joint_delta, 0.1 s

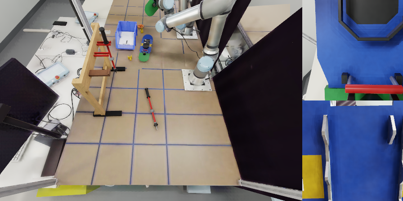R joints 46 -73 100 -5 -60 120, 348 -337 399, -21 92 32, 69 -10 71, 69. L joints -124 -104 -109 5 55 69, 401 -239 359, 28 -88 -38, -69 10 -72, 35. Camera 453 1085 914, -2 -47 -88, -100 -1 3

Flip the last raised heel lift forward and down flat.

R500500500500500500460 L502489508520455490501
